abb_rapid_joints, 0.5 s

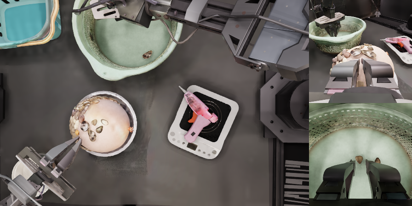R joints -25 37 -15 -13 62 56, 256 -10 31, 21 4 -98, 25 -97 2, 17. L joints -46 14 32 75 80 -134, -85 95 153, 72 -64 -27, -66 -75 0, 2. Camera 22 -132 689, -3 8 -100, 0 -100 -8
T_ROB_R: MoveAbsJ [-25.5,36.9,-15.3,-12.6,62.3,56.3], vmax, fine, tool0;
T_ROB_R: g_MoveTo 17.5;
T_ROB_L: MoveAbsJ [-46.4,13.8,32.5,74.8,79.8,-133.8], vmax, fine, tool0;
T_ROB_L: g_MoveTo 1.9;

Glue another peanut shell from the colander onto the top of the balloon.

T_ROB_R: MoveAbsJ [-25.6,37.3,-14.4,-12.8,60.8,56.5], vmax, fine, tool0;
T_ROB_R: g_MoveTo 29.4;
T_ROB_L: g_MoveTo 2.8;
